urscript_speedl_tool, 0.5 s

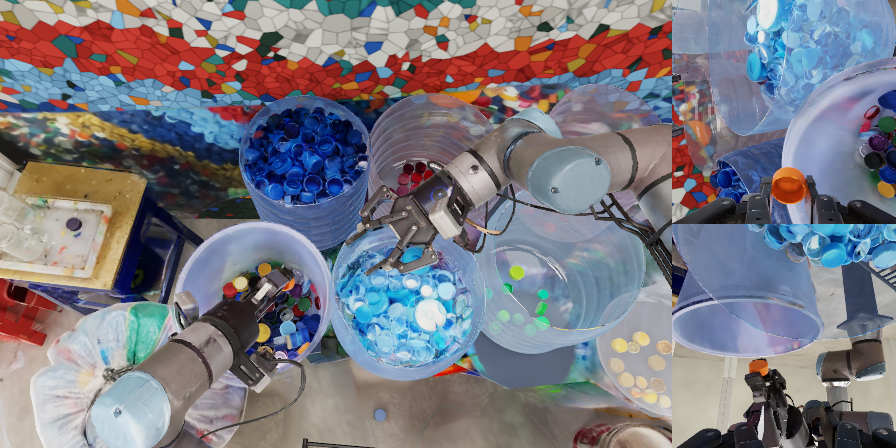R 40 632 209, -80 36 -48, 52 2 -85, 49. L -90 691 185, 42 63 66, -52 76 -39, 29. Camera 1005, 0 92 38, 100 0 0

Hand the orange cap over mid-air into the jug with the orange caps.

speedl(in_tool([-0.011, -0.012, 0.042, -0.01, -0.05, 0.02]), a=5) # right
rq_move(110) # right
speedl(in_tool([0.014, -0.037, -0.019, 0.20, 0.05, -0.01]), a=5) # left
rq_move(254) # left
